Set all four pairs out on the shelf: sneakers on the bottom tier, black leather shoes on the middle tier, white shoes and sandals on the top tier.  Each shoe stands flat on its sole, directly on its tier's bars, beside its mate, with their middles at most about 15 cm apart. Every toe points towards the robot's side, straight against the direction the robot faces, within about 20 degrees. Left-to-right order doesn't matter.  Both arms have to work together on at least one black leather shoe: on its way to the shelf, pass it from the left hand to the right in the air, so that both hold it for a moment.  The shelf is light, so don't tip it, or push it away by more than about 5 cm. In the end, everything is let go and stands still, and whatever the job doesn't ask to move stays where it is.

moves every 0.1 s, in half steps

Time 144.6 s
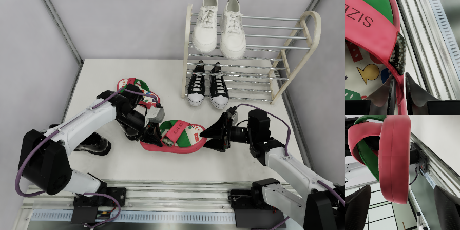C560 R526673326409528529526596488073 L492671320583542463470476408008

R468506531500516500500
R482498531503514501460
R491492527503514501460
R499490524503512501460
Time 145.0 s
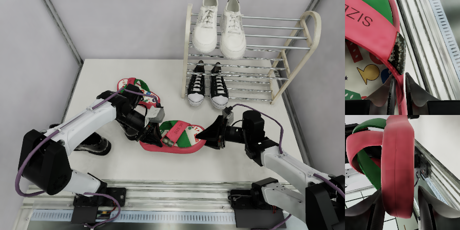C560 R523674327409528531525596488033 L492671320583542463471475408008

R502494518500512500466
R502496518500510500470
R503498515500510500473
R503498515500508500473
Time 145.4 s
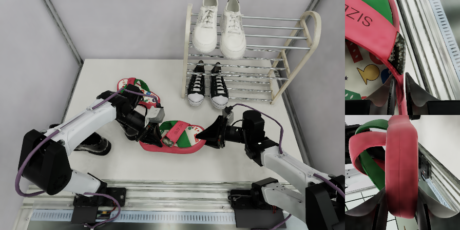C560 R523674328409527532525596488028 L491671320583542463471475408008

R503498515500508500473
R502498513500508500490
R500498512500506500490
R501498509 L501500497500502500518
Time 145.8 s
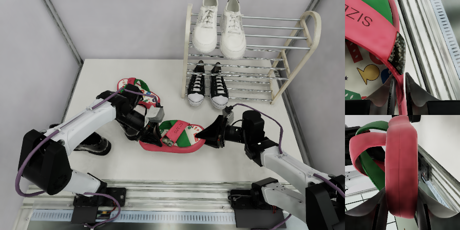C560 R523674328410527533525596488028 L491671321583542463471475407008

R502498506 L499500498500502500518
R501498504 L499500498500502500517
R499496498
R499494496
